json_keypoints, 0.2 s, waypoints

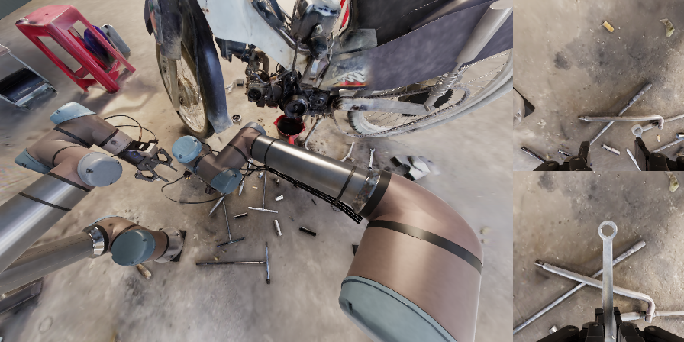R 270 217 162, 0 -1 -100, 97 -26 0, 12. L 276 407 252, -19 -44 -88, 87 -50 7, 50. Camera 72 -2 782, 41 8 -91, 8 -100 -6
{"right": {"points": [270.2, 218.5, 281.7, 255.1, 221.6, 161.7, 285.6, 213.3, 161.8]}, "left": {"points": [298.1, 460.0, 357.5, 306.0, 389.5, 254.6, 245.6, 424.1, 249.9]}}

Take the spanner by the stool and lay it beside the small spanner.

{"right": {"points": [269.6, 217.7, 282.4, 259.9, 220.0, 162.4, 279.2, 214.9, 162.4]}, "left": {"points": [320.9, 405.7, 299.7, 333.6, 325.5, 204.7, 268.6, 351.5, 199.9]}}
